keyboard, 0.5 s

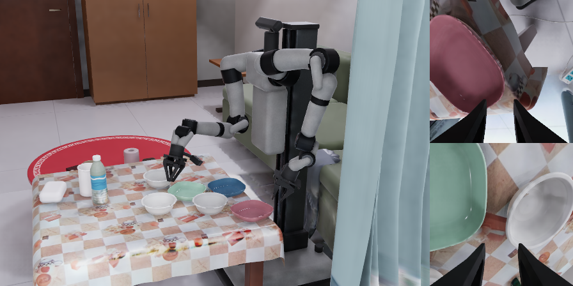R -172 778 1720, -20 90 -38, -28 -42 -86, 32. L 229 791 1576, -38 93 1, 91 37 -17, 26. Camera 873, 0 34 94, 100 0 0

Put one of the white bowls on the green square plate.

R> a3 f5 s10 e3 l2
